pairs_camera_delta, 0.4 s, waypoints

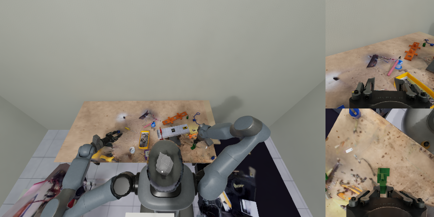R 293 310 1203, -6 49 87, -85 44 -31, 14. L -373 211 1161, 52 -28 81, 82 44 -37, 45. Camera 1254, -3 -62 -78

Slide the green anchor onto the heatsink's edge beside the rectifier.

R: position x=-2 y=-31 z=-17 rotation rx=+0.6 ry=-0.1 rz=-1.5 grip=-14 | L: position x=+0 y=+0 z=+0 grip=+2
